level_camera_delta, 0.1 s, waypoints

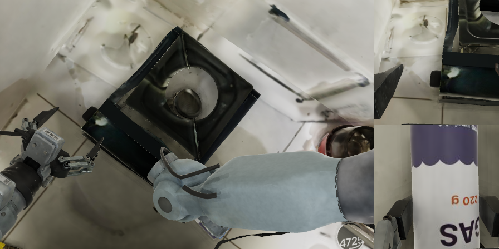R 119 845 -106, 20 96 -19, -70 0 -71, 65. L -127 689 67, 43 63 64, 83 0 -56, 101. Camera 869, 11 99 9, 99 -11 0

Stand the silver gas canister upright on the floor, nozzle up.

R523496476500500501459 L500499500500500500501
